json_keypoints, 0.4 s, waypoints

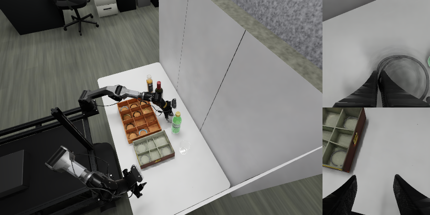R 213 -376 206, 58 16 -79, 26 -96 -1, 50. L 553 13 48, 43 -18 -89, -40 -92 0, 4. Camera 246 -579 1133, 20 52 -83, 93 -36 0
{"right": {"points": [143.1, -396.1, 301.3, 204.1, -342.5, 206.2, 222.5, -410.2, 205.7]}, "left": {"points": [501.9, 34.7, 153.7, 548.4, 1.5, 47.5, 557.9, 23.7, 47.5]}}

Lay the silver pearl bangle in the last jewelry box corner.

{"right": {"points": [143.6, -396.9, 300.3, 204.2, -343.0, 205.2, 222.7, -410.9, 204.5]}, "left": {"points": [467.8, 35.8, 211.3, 519.2, -2.3, 109.3, 529.2, 15.0, 109.8]}}
